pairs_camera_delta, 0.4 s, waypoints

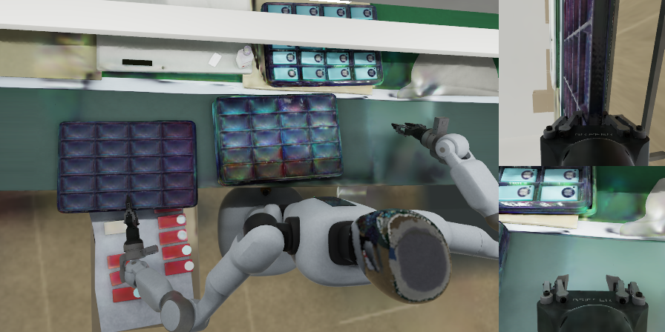R 643 -180 1354, -18 -40 90, 98 -7 17, 61. L -491 133 1296, -20 -93 31, -10 33 94, 24. Camera 1376, 15 -8 -98

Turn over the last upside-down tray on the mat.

R: position x=+0 y=+0 z=+0 grip=+1 | L: position x=-3 y=-1 z=+0 rotation rx=-0.2 ry=-0.1 rz=-0.3 grip=-4
